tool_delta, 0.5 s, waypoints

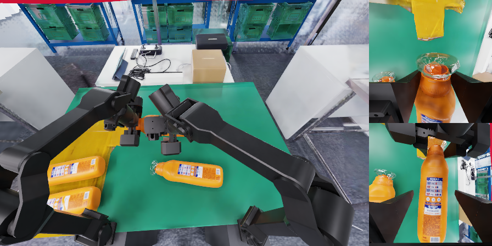R -70 431 307, -37 77 51, -3 -56 83, 86. L -190 485 345, 0 93 36, 0 -36 93, 48. Camera 641, 0 80 59, 100 0 0

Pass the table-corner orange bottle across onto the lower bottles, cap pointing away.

L643526501522513564456
